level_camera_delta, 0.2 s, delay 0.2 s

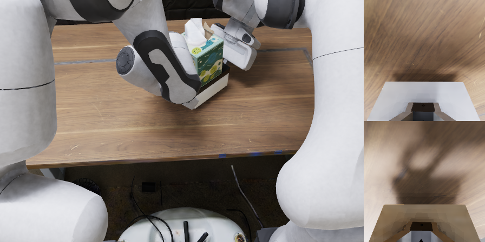R 120 678 818, -46 77 -43, 68 -1 -74, 0. L -11 676 694, 46 78 42, -67 -1 74, 0. Camera 745, -1 76 64, 100 1 0

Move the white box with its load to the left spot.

R415484456495510503500 L470468517503515494500
